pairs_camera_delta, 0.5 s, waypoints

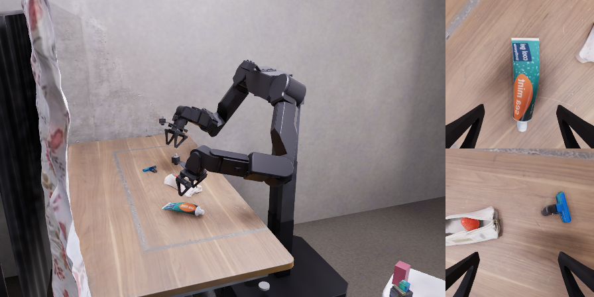R -250 -22 1948, -33 94 -3, -53 -16 83, 94. L -141 162 1572, -34 82 46, 47 -28 84, 85. Base. Camera 799, 0 -94 -34

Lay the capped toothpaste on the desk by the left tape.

R: position x=+0 y=+0 z=+0 rotation rx=-0.1 ry=+0.6 rz=+0.6 grip=+1 | L: position x=+2 y=+48 z=+18 grip=-8 | base forward=+0 left=+0 turn_left=+0.0
